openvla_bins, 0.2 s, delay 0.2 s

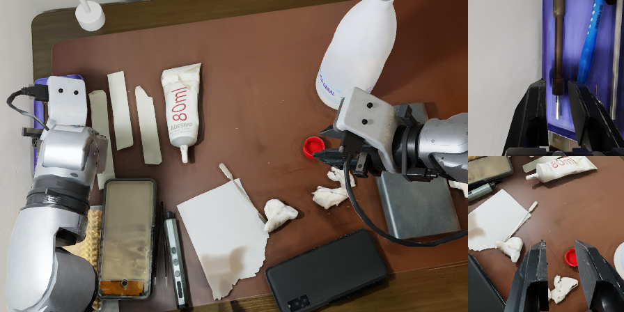R 114 -14 623, -70 -3 71, 34 -89 30, 25. L -276 -23 734, -54 -11 83, 83 6 55, 20. Camera 712, 0 -32 -95

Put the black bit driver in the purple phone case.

128 128 128 128 128 128 82 129 122 111 128 128 128 61
